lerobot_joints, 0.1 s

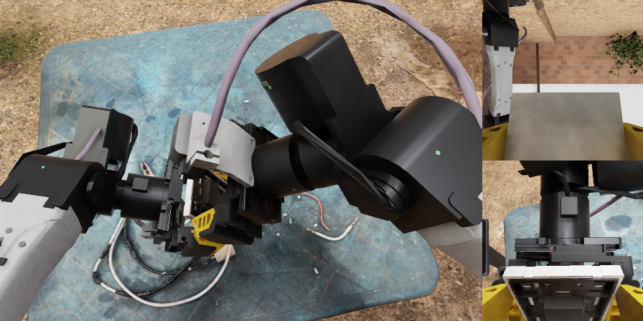R joints 32 81 91 -58 -31 -31, 252 13 325, 19 74 -64, 97 -24 1, 71. L joints -20 92 74 -55 72 -108, 248 -6 253, -23 -93 -30, 97 -24 -1, 70. Camera 99 3 698, 44 -9 -90, -20 -98 0
{"right_j1.pos": 32.2, "right_j2.pos": 81.2, "right_j3.pos": 90.5, "right_j4.pos": -58.4, "right_j5.pos": -31.1, "right_j6.pos": -31.5, "right_grip.pos": 75, "left_j1.pos": -20.1, "left_j2.pos": 92.0, "left_j3.pos": 73.9, "left_j4.pos": -55.2, "left_j5.pos": 72.0, "left_j6.pos": -108.0, "left_grip.pos": 75}

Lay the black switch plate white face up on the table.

{"right_j1.pos": 31.4, "right_j2.pos": 72.5, "right_j3.pos": 77.6, "right_j4.pos": -44.7, "right_j5.pos": -32.3, "right_j6.pos": -27.9, "right_grip.pos": 32, "left_j1.pos": -20.7, "left_j2.pos": 93.9, "left_j3.pos": 80.3, "left_j4.pos": -64.5, "left_j5.pos": 64.7, "left_j6.pos": -99.5, "left_grip.pos": 32}
